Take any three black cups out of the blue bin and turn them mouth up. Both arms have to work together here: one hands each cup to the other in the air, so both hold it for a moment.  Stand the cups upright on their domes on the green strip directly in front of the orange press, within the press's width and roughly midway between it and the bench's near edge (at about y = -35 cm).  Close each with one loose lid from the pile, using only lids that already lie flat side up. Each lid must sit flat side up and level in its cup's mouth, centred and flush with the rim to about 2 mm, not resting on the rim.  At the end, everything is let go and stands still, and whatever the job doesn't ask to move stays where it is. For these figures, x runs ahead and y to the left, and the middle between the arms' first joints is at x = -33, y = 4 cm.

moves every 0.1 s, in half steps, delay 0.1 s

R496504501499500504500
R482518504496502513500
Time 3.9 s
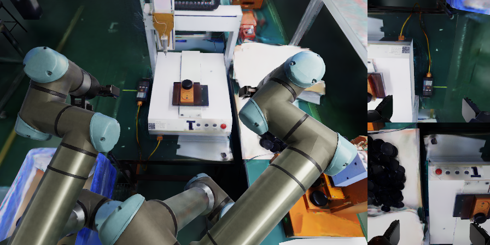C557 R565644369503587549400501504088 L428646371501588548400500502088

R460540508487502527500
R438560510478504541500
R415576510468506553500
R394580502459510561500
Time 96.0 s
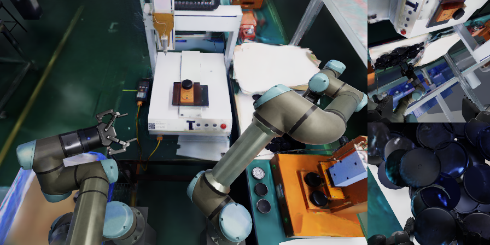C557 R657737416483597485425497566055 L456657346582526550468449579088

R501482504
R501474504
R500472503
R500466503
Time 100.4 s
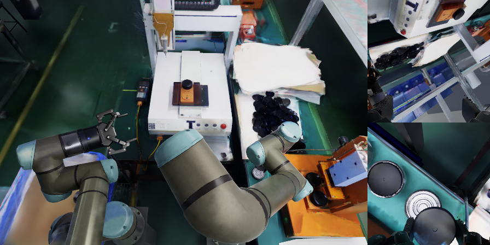C557 R592737335500600500444500583055 L456657346582526550468449579088

R499508490
hold
hold
hold
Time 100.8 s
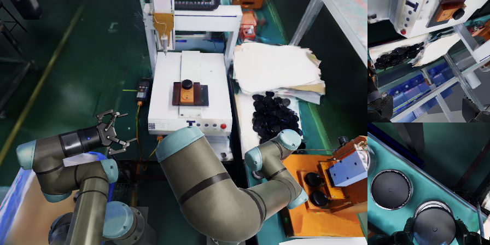C557 R592738334500600500444500583055 L456657346582526550468449579088

R500508500
R500518500
R500526500
R499526499
R499520499
R499514499
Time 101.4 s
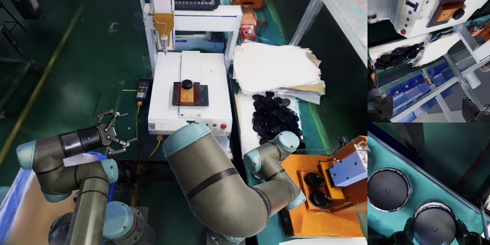C557 R592742334500600500444500583055 L456657346582526550468449579088

R500510500
R499508499
R499504499500500500514
R499502499500502500509
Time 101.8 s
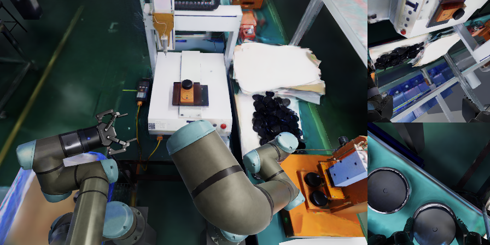C557 R592744334500600500444500583055 L456657346582526550468449579088

R500494500500500500509
R500490500
R501490501500500500460
R501496501500500500461
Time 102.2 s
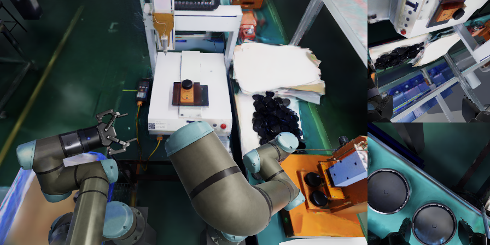C557 R592743334500600500444500583063 L456657346582526550468449579088

R501500501500500500462
R500500500500500500477
R500500500500500500492
R500502500
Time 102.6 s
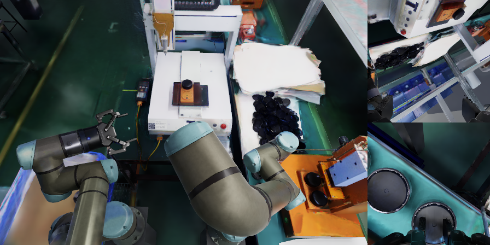C557 R592743334500600500444500583025 L456657346582526550468449579088

hold
R500504500
R499504499
R499504499
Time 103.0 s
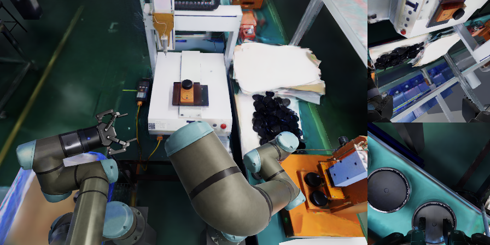C557 R592743334500600500444500583025 L456657346582526550468449579088

hold
hold
R500498500500500500540
R500496500500500500540
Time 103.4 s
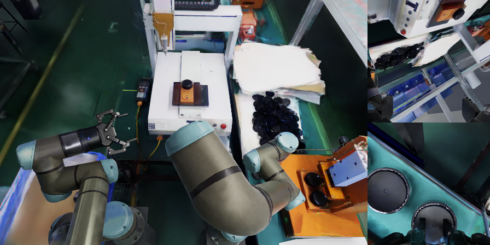C557 R592743334500600500444500583025 L456657346582526550468449579088

R500486500500500500540
R501476501500500500540
R501468501500500500539
R501468501500500500527
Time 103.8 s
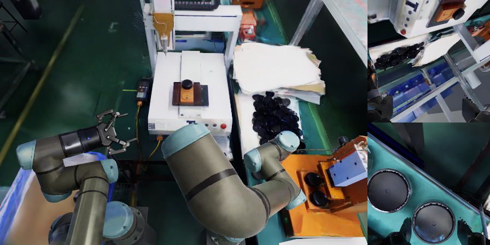C557 R592741334499600500444500583067 L456657346582526550468449579088

R501468501499500499515
R501470501
R501470501
R501470499
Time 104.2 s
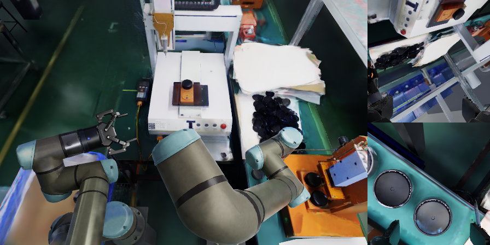C557 R592735334500600499444500583088 L456657346582526550468449579088

R503468500
R500468500
R501480501
R500490500
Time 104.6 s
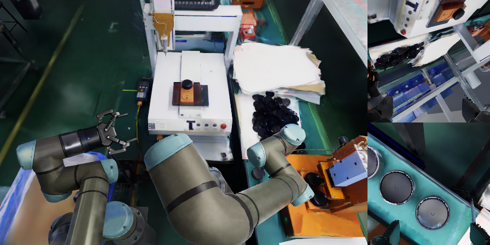C557 R592730334500600499444500583088 L456657346582526550468449579088

hold
hold
hold
hold
